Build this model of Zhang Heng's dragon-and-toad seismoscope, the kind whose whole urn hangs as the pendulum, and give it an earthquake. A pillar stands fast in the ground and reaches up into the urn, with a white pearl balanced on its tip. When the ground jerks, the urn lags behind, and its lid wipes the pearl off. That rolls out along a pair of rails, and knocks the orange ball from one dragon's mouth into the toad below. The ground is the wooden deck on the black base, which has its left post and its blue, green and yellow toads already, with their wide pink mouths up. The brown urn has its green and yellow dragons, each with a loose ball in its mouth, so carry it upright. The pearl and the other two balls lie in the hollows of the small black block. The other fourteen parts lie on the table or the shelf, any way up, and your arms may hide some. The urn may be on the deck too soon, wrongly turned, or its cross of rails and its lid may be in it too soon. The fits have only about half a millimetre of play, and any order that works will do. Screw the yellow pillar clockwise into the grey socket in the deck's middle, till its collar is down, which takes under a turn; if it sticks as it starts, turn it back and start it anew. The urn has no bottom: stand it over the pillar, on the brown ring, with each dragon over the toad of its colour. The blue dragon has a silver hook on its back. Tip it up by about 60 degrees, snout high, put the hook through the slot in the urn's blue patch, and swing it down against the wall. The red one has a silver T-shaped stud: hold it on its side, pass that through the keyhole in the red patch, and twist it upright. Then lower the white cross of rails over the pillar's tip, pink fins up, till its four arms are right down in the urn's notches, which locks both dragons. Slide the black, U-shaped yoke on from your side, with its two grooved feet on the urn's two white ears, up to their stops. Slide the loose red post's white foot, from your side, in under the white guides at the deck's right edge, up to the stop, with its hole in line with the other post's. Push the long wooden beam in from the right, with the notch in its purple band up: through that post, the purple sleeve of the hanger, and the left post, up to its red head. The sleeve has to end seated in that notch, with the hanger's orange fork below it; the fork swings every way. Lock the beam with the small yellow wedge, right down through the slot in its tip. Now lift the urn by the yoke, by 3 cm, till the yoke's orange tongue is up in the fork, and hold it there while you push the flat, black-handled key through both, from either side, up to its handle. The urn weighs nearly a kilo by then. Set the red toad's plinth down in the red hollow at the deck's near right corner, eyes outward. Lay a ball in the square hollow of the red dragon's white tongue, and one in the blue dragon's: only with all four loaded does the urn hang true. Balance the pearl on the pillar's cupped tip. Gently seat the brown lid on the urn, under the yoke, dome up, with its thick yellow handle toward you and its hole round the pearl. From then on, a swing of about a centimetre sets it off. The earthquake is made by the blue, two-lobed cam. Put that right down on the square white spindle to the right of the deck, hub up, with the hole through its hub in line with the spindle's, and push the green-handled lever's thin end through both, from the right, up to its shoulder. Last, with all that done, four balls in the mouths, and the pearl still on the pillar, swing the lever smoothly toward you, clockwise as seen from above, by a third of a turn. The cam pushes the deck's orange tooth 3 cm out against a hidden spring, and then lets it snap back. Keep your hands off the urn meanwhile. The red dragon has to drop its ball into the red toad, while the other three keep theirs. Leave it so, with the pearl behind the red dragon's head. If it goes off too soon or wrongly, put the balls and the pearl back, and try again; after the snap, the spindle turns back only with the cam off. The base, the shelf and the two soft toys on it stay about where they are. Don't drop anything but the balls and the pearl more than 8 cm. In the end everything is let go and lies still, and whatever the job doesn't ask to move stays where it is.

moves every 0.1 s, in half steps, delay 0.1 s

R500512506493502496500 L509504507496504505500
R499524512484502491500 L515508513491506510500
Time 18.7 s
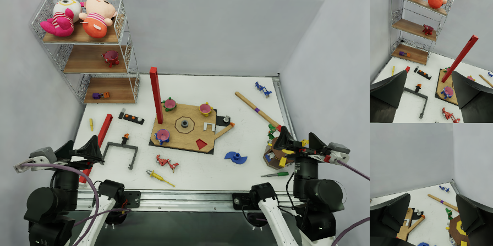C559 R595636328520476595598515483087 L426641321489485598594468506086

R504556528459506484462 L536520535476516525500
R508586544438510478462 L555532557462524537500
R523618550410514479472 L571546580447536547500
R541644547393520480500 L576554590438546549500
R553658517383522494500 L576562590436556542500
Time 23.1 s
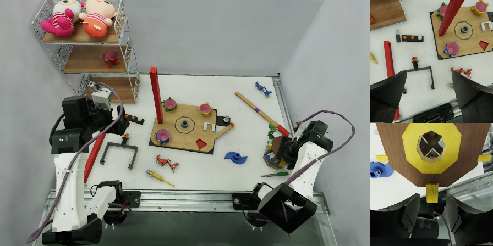C559 R612706326510597522590501456049 L443666354532557576594490468086

R507500506
R503500503
hold
hold
hold
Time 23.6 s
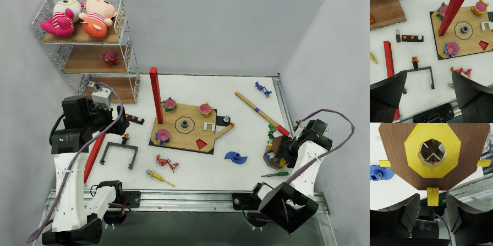C559 R613706327511597523590500456049 L443666354532557576594490468086

R501500498500500500460
R501500498500500500460
R501500498500500500462
R501500498500500500481
R501500498500500500481
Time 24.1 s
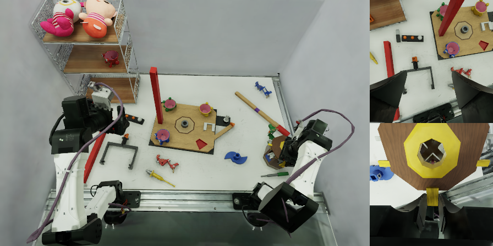C559 R613706327511597523590500455020 L443666354532557576594490468086

R501500498500500500481
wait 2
R499498498
R497496497499498502490
R495482495
R494470492497500503490
R493446494
R495424495
R499426502500498500490
R501440502502500499490
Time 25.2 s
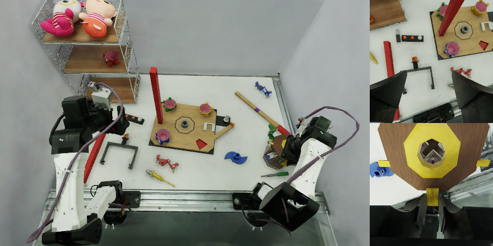C559 R613698327511597522590500455020 L443666354532557576594490468086

R499464498
R497480495
R499484498
R499486502
R501486504
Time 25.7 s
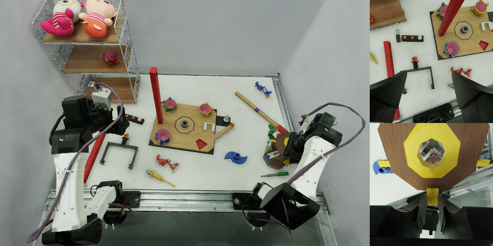C559 R612695326510597521590500455020 L443666354532557576594490468086

R503486505
R503486505
R501492502
hold
hold
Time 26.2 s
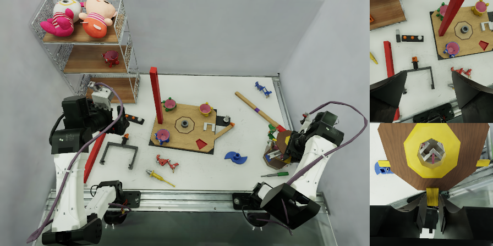C559 R613693327511597523590500455020 L443666354532557576594490468086

hold
R501496511504502501490
R500492523508504502490
R503476557516510502490
R502464590526518505490
R495446629535520508490
R489438657545522511490
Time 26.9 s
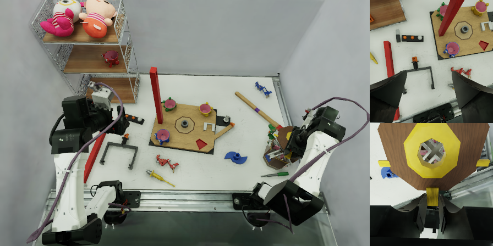C559 R614689335511596527587504451020 L443666354532557576594490468086

R478442668544526512490
R469450670543528516490
R450484663534532520490
R436510654525534522490
R417540641516534523490
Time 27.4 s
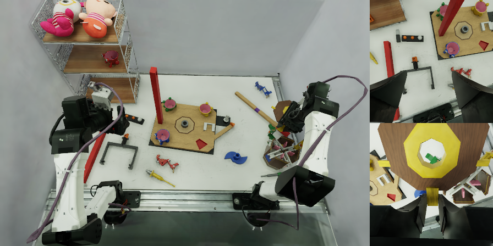C559 R606684363507591542580520443020 L443666354532557576594490468086

R409554630511534522490
R407560617510534517490
R407566603508534515490
R420582569502532507490
R434594542496528501490
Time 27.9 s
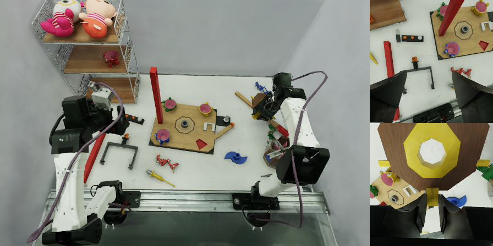C559 R586697381502592540569528433020 L443666354532557576594490468086

R465606498486524490490
R490610470480520482490
R508606442475516476490
R518600430474514474490
R517588434480510476490
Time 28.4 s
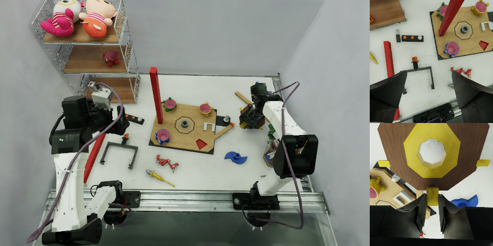C559 R581717374511597524564511424020 L443666354532557576594490468086

R514578444485508479490
R510568463492506483490
R507560481499504487490
R506552493503504490490
R507550496502502492490
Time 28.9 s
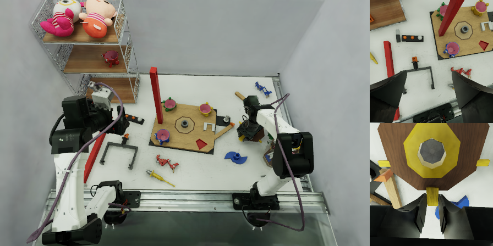C559 R581729366517597515563501422020 L443666354532557576594490468086

R507542498500502492490
R507534498500502492490
R507526496500502492490
R507522491500502492490
R507518490500502494490
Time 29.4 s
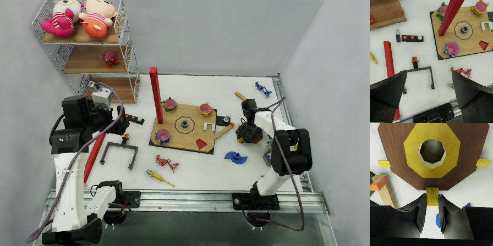C559 R582733366518597516563501422020 L443666354532557576594490468086

R507516490500500494490
R507514491498500493490
R507512491498500493490
R507512490498500493490
R507510490498500493490
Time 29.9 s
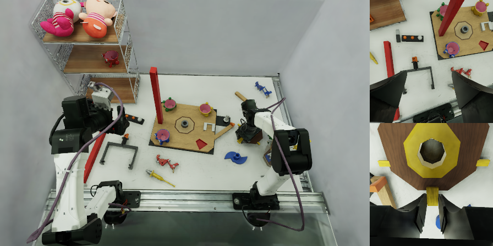C559 R582734366518597516563501422020 L443666354532557576594490468086

R505510491500500494490
R504506493
R502504494
R502502494
R502502494
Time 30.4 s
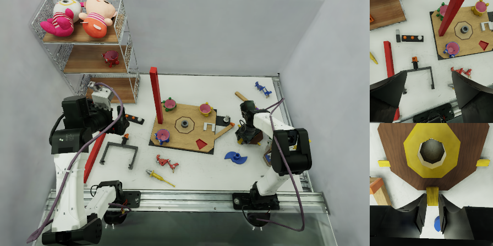C559 R582735366520597516563500422020 L443666354532557576594490468086

R501502496
R501502496
R501502496
R501502496
R501502496
R501502496
R501502496
R501500498
R502500501
R502500501500500500530
R500500500500500500530
R500500500500500500528
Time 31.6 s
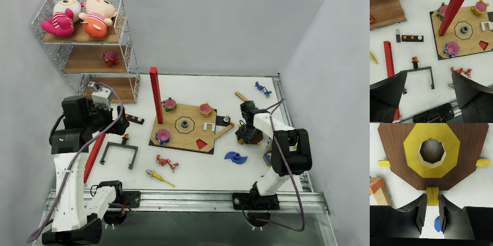C559 R582736365521597515563499422046 L443666354532557576594490468086

R498494508
R497492512
R497492512
R497492512
R497492512
R497492512
R496492507
R498496501
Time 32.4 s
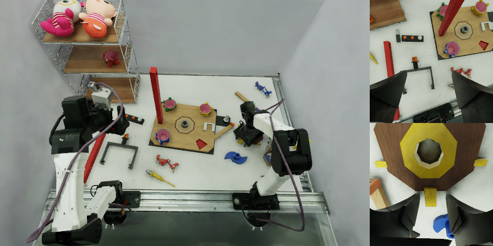C559 R583735366521596516563499422049 L443666354532557576594490468086

R496490493498500501500
R495482488
R493460481494496500500
R491438474492492500500
R501408467487474496500
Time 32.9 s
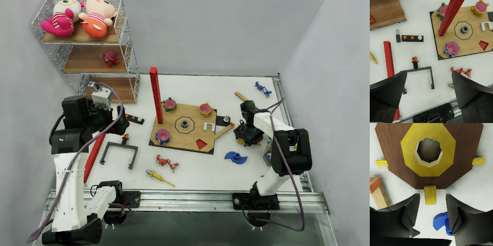C559 R582732365522597514563497422049 L443666354532557576594490468086

R513386460481458493500
R537374448474434490472
R557370437465418486472
R577380426457402484479
R589390421453392483500
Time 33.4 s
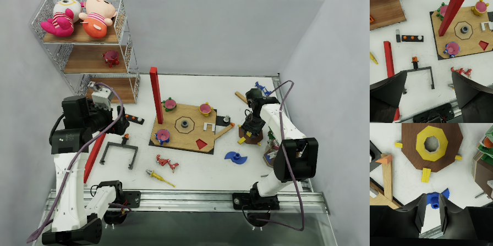C559 R587709363522597513584488447021 L443666354532557576594490468086

R596414417448382485500
R600430418446374487500
R601442422444368491500
R599448430444364493500
R594450439447362497500
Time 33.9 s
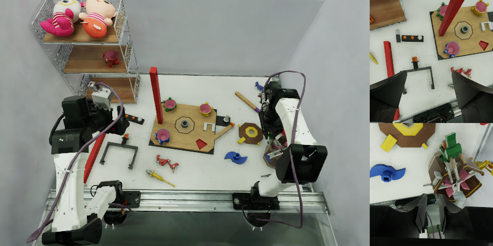C559 R605697352523597501596477516021 L443666354532557576594490468086

R589452448448362502500
R581472456453370505500
R572490464457378506500
R555520466465402507500
R541546464469424508500
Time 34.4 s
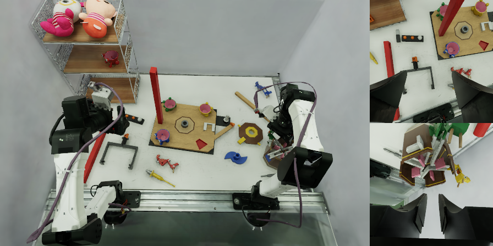C559 R620693346524597493562491578021 L443666354532557576594490468086

R525550472479450507500
R516542482488470505500
R508524492495482503500
R506512493499490502500
R504506493500494500500
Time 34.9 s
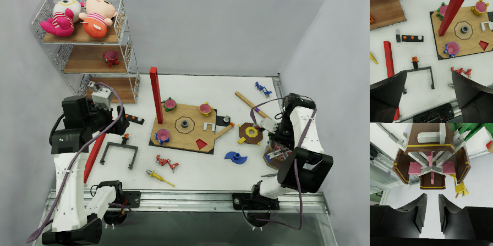C559 R623700343523597488546500589021 L443666354532557576594490468086

R501504490
R499504487
R497504487
R499504487
R500502492
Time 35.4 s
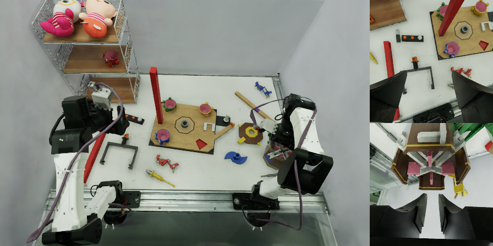C559 R623700342523597489544500590021 L443666354532557576594490468086

R499502496
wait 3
R501504502
R503508503
R509524505502500499500
R513538504
R516552500
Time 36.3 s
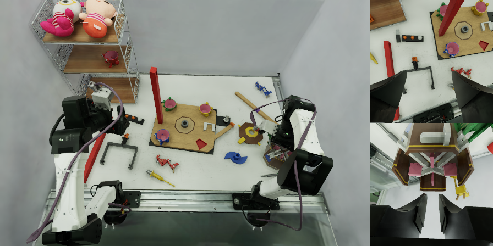C559 R624703341523597488544501590021 L443666354532557576594490468086

R518554503
R516548502503500497500
R513540504
R510526507
R509516507502500499500
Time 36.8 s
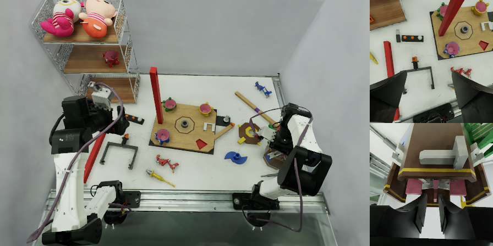C559 R625713339523596487545502589021 L443666354532557576594490468086

R509506507
R505504505
R503504505
R501504504
R501504502
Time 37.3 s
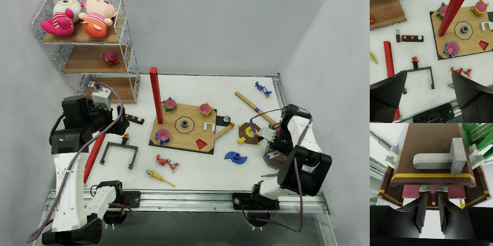C559 R626713340524596488545500590021 L443666354532557576594490468086

R501504502
R501504502
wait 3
R500502500499500502478
R500500500500500500478
R500498500500500500487
hold
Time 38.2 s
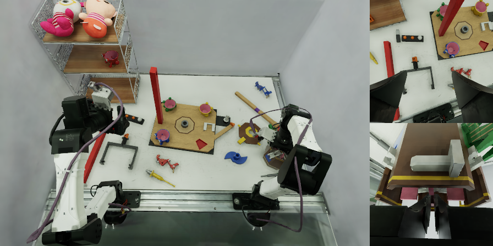C559 R626714340524596488545501590005 L443666354532557576594490468086

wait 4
R498496499
R499494498
R497486495498500501496
R497476495
R498458493
R496442493498500501496
R497430495
R497422495
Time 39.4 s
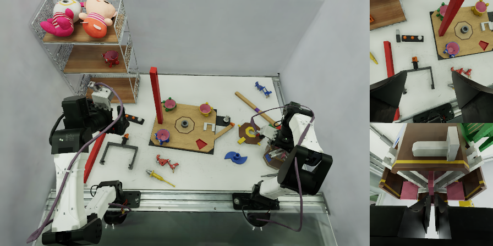C559 R627707340523596487545501590005 L443666354532557576594490468086

R497434495500500500496
R498448493
R496470491
R496482491
R498490493
